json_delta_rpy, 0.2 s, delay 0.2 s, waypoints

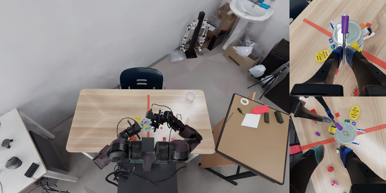R 252 -16 220, 13 51 -85, 97 -25 0, 25. L 260 55 140, 62 -62 -48, -77 -58 -25, 4. Camera -195 22 1337, 51 1 -86, 2 -100 0

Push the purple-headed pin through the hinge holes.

{"right": {"position": {"x": 1.1, "y": -1.4, "z": -0.9}, "rotation": {"roll": -0.1, "pitch": 0.2, "yaw": -0.3}}, "left": {"position": {"x": -1.3, "y": -7.2, "z": 9.7}, "rotation": {"roll": 1.4, "pitch": -5.9, "yaw": -7.0}, "grip": 0.00}}
